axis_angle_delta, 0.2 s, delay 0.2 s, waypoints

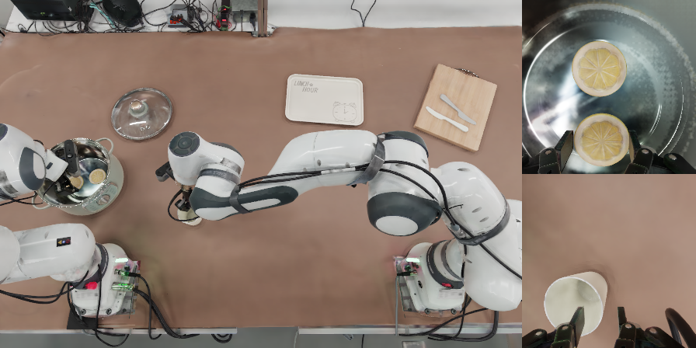R 187 218 102, -12 10 -99, 74 -66 -16, 36. L 274 667 56, 0 0 -100, -94 -35 0, 58. Camera -83 8 1068, 36 1 -93, 0 -100 -1

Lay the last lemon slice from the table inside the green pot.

right position: 0.2 0.6 -2.1; rotation: 0.30 0.13 0.95 1.4; gripper: 3.6
left position: 0.0 0.1 0.0; rotation: -0.01 0.88 -0.47 0.1; gripper: 2.9
